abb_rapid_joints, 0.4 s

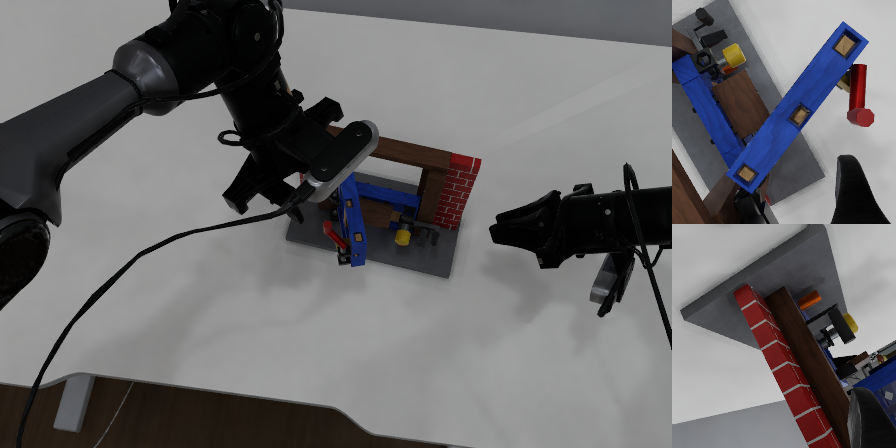R joints -6 121 -59 69 61 70, 348 -166 127, 7 80 -60, -80 40 44, 16. L joints -28 117 -93 -19 74 102, 320 56 202, -19 -28 -94, -83 56 0, 32. Camera 5 -17 886, 39 5 -92, 13 -99 0
T_ROB_R: MoveAbsJ [-6.1,121.0,-59.4,68.7,60.8,70.2], vmax, fine, tool0;
T_ROB_R: g_MoveTo 15.6;
T_ROB_L: MoveAbsJ [-27.8,117.0,-93.0,-18.8,73.8,102.0], vmax, fine, tool0;
T_ROB_L: g_MoveTo 32.3;

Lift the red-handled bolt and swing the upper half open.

T_ROB_R: g_MoveTo 15.7;
T_ROB_L: MoveAbsJ [-25.7,113.7,-92.1,-18.7,74.6,104.0], vmax, fine, tool0;
T_ROB_L: g_MoveTo 33.8;
